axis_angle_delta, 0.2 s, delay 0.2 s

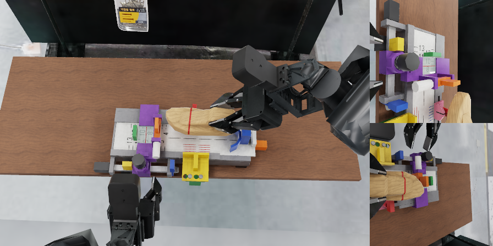R 484 -75 247, 4 71 -70, 100 -5 0, 30. L 373 78 139, 82 2 -58, 3 -100 1, 51. Camera 144 -27 936, 42 2 -91, 5 -100 0

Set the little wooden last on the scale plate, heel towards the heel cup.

right position: -0.6 0.2 -1.1; rotation: 0.01 0.03 1.00 3.8; gripper: 0.0
left position: 0.0 0.0 0.0; rotation: -0.70 -0.50 -0.50 0.1; gripper: 5.2
